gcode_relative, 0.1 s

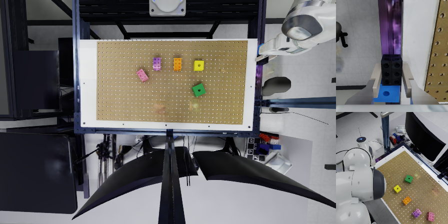R 348 565 15, 0 0 -100, -3 -100 0, 39. Camera 624 13 694, 6 -1 -100, 0 100 -1

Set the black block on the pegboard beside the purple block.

G91 G1 X0.0 Y0.0 Z0.0 A0.0 B0.0 C0.0 S33.8
